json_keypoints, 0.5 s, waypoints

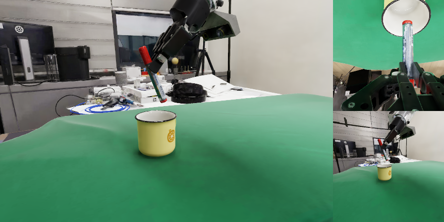R 502 313 197, 1 60 -80, -100 0 -1, 16. Camera 81 430 209, 92 -31 -25, -33 -94 -2
{"arm": {"points": [500.8, 240.8, 292.9, 519.7, 313.2, 197.4, 483.4, 313.2, 197.1]}}

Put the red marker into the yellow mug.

{"arm": {"points": [499.3, 246.7, 242.6, 508.5, 319.6, 147.2, 488.5, 319.5, 147.3]}}
